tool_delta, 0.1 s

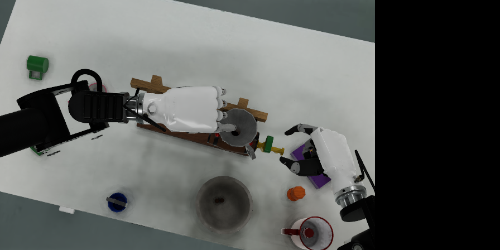R 195 857 167, -90 37 24, 23 -6 97, 45, tips -57 128 164, -65 192 181, -59 123 127, -78 125 114, -99 131 105. L 65 809 195, 60 79 -13, 80 -60 -4, 23, tips 5 121 196, 7 178 201, 20 129 150, 41 136 144, 62 141 138. Camera 1002, 0 97 24, 100 0 0

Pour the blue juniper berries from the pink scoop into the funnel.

R500500500500500500507t500501500i500500500 L500500491500500500507t500501500
